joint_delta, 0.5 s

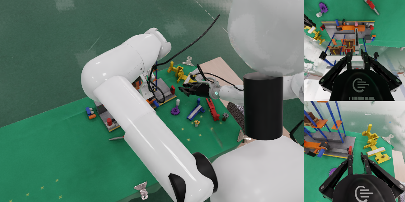R joints 73 -55 -103 72 -30 28 23, 592 -164 76, 76 24 -60, 30 -96 -1, 28. L joints -124 75 97 -82 107 79 13, 563 135 299, 45 6 -89, -13 99 0, 32. Camera -133 351 1196, 52 -24 -82, -42 -91 0

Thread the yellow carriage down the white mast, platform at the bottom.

R478503550440551488478501 L500500500500500500500501
